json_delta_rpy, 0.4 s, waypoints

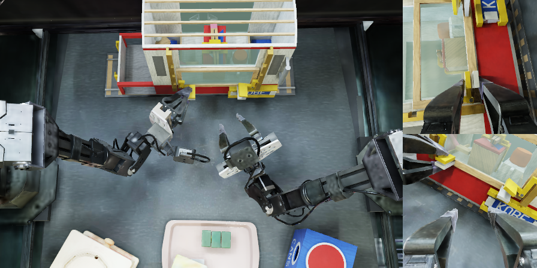R 116 -57 101, 90 38 -19, 42 -86 30, 37. L 189 42 111, 74 -67 -6, -5 4 -100, 16. Camera -147 20 976, 26 -1 -96, -2 -100 0

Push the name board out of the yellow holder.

{"right": {"position": {"x": 22.6, "y": 12.4, "z": -11.5}, "rotation": {"roll": 9.1, "pitch": 7.5, "yaw": -2.9}, "grip": 0.64}, "left": {"position": {"x": 0.0, "y": 0.3, "z": 0.0}, "rotation": {"roll": -0.1, "pitch": 0.8, "yaw": 0.3}, "grip": 0.00}}
